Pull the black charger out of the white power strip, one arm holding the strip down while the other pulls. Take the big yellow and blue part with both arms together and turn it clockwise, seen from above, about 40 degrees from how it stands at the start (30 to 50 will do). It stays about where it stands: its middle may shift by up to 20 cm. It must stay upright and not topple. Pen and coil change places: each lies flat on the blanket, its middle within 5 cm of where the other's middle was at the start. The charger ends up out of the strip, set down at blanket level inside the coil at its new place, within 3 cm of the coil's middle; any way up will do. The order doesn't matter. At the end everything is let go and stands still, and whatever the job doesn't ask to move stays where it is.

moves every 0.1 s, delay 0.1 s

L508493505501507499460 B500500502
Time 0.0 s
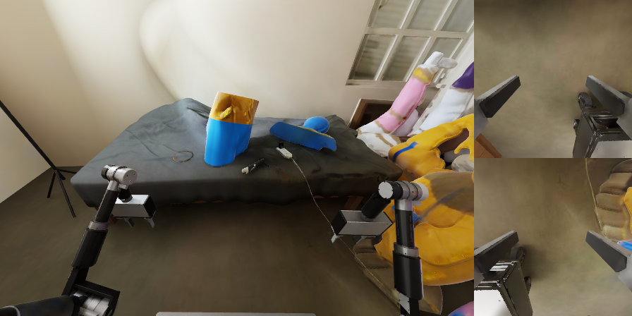C535 R608659334500600504600500498082e618648271 L401662351502600500600498496070e392643284 E500536

L514490506501515499460
L517487508502517499478
L517487508502516499490
L517487508502516499500
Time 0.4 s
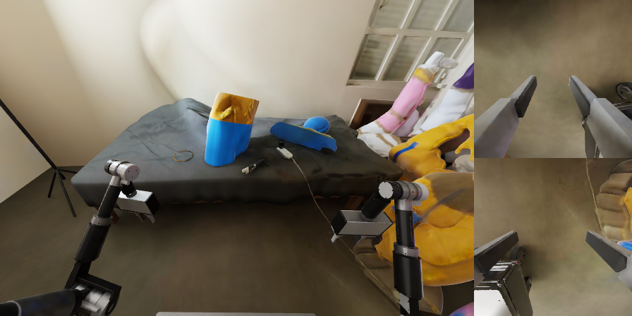C535 R609659334500600504600500498082e618648271 L409655355505600503596496472037e392640289 E500536

L517488508502517499500
L517488508502517499500
L517487508502516499500
L517487509502516499500e506491513
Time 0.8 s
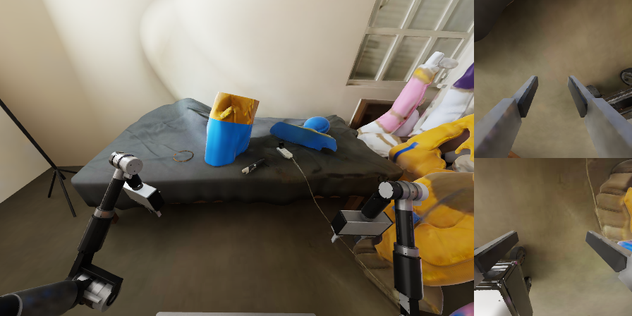C535 R609659334500600504600500498082e618648271 L417649359508599506587496451037e393637293 E500536

L516487509502517499500e506491513
L517487509502517499500
L517488509502516499500
L517488508502516499500
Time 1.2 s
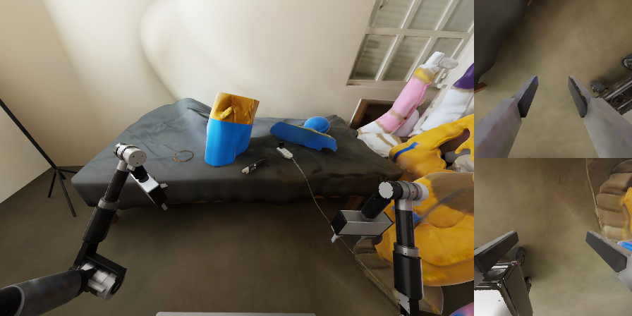C535 R609659334500600504600500498082e618648271 L424643363512599508572497430037e394632299 E500536

L517487508502516499500
L517487509502516499500
L517488509502517499500
L516488509502517499500
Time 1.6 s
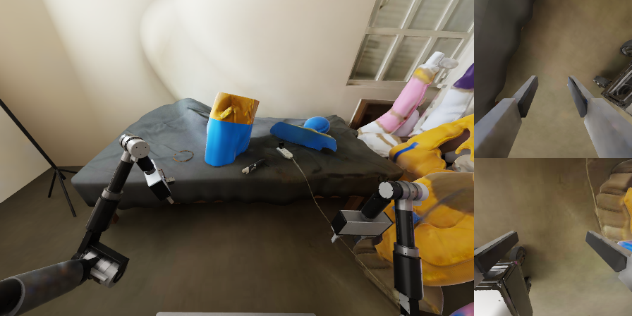C535 R609659334500600504600500498082e618648271 L434635368518598509549500413037e395626305 E500536

L516488509502516499500
L508494505500509500500
hold
L498504499
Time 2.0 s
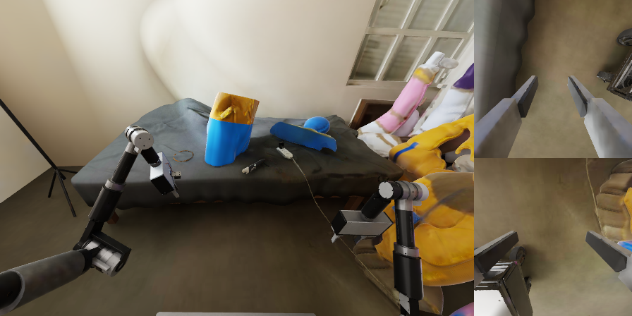C535 R609659334500600504600500498082e618648271 L438632370520598509538501408037e395623309 E500536

L498504498
L497504498
L498503499
hold
hold
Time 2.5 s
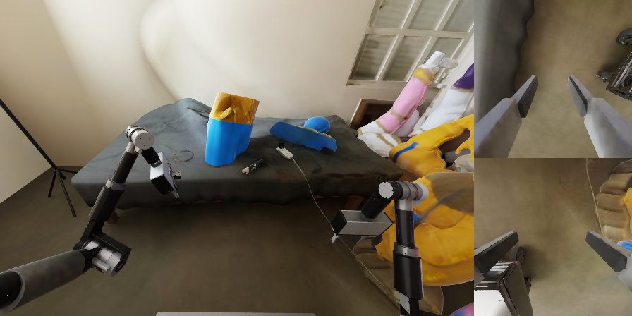C535 R609659334500600504600500498082e618648271 L437632370519598508538500408037e395622309 E500536

hold
R498500500500498501500e499500501
R491499501500494503500e496500502
R483499503500488505500e492500504
R474498503500481507500e488500505
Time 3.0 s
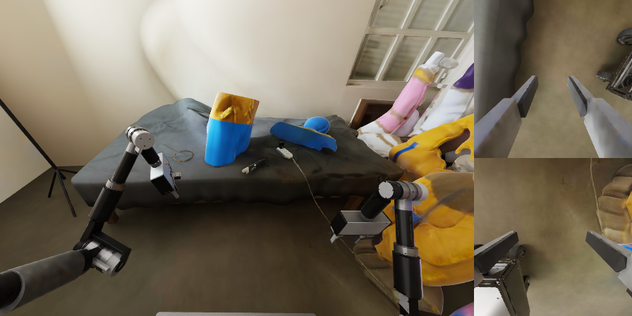C535 R605659334497600503600503508082e616648272 L437632370519598508538500408037e395623309 E500536

R467496504501476509500e485499507
R461494504502473511500e482499508
R457492503503470513500e480498509
R453489503505467515500e478498509
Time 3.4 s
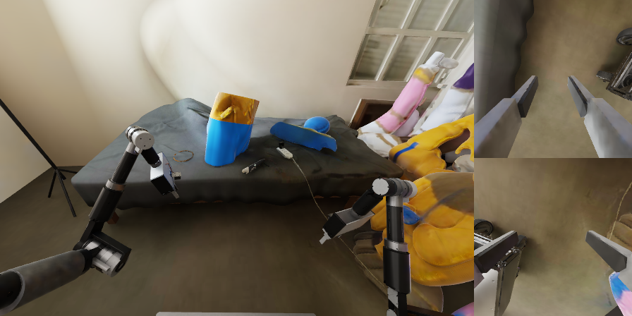C535 R590657336480598501586517548082e609648275 L437632370519598508538500408037e395623309 E500536

R451487502506465516500e477497509
R451484500508465516500e476496510
R452481499510465516500e476496509
R453479497511466517500e476495508
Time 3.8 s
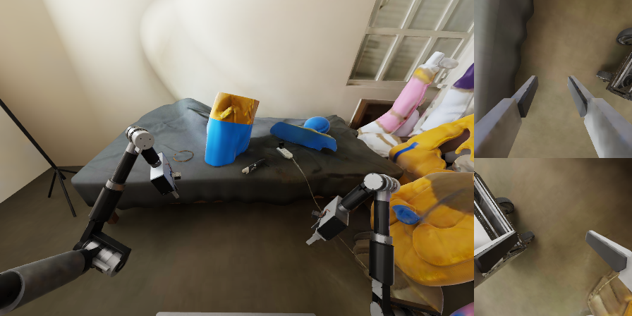C535 R569650336458590496544525586082e600647278 L437633370519598508538500408037e395623309 E500536

R456478496512468517500e477495507
R460478496512471516500e478495506
R465479495512474515500e480495506
R471481495511478513500e483496504
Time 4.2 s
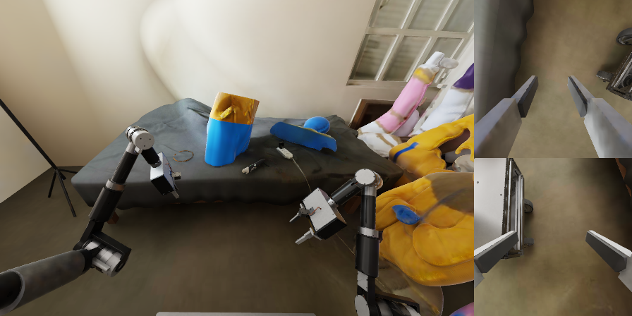C535 R552641334441580488496512599082e592645281 L437633370519598508538500408037e395623309 E500536

R477484495509483511500e487496504
R483488496507488508500e490497503
R490493498504493505500e494498502
R496497500501497502500e498499502
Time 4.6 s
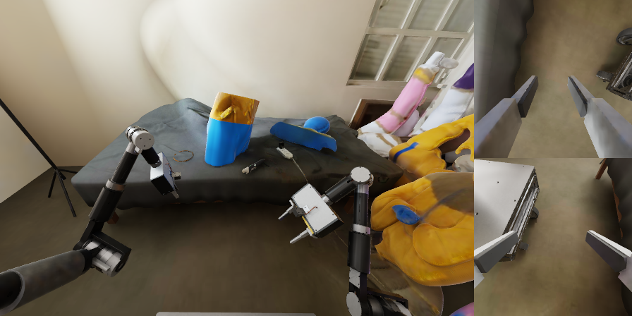C535 R545637332434573484477500597082e587644282 L437633370519598508538500408037e395623309 E500536

hold
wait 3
B504498502
B509496504
B513494505
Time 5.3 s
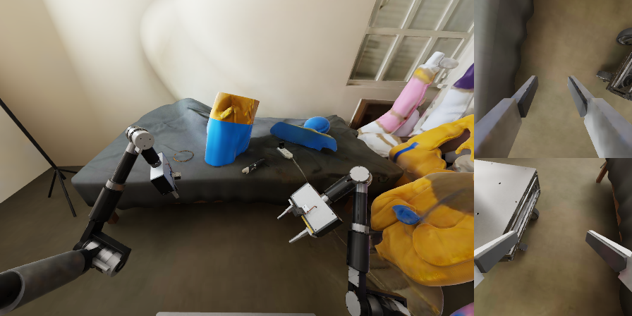C535 R545636333434573483476500597082e587644284 L437633371519598508539500408037e395623309 E500536

B517493506
B518492506
B518492507
B518492507
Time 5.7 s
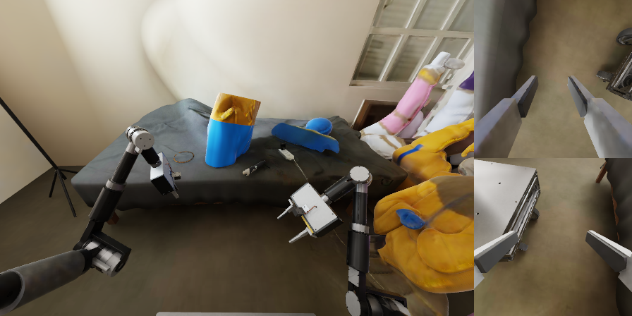C536 R542640332434573483475500597082e585647283 L434636369519598508539500408037e393626307 E500536

B518492507
B518492507
B518492507
B518491507
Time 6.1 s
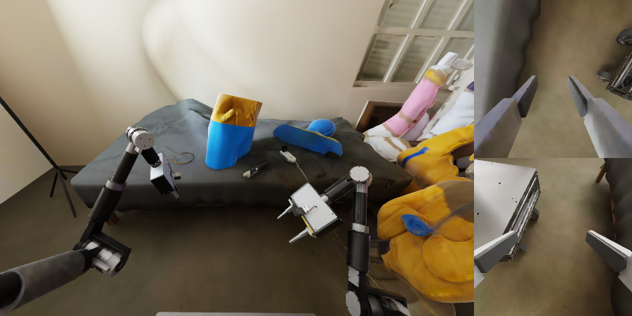C536 R543640334434573484477500597082e584647284 L436636373519598508537500407037e393627312 E500536

B518491507
B518491507
B518492507
B518492507
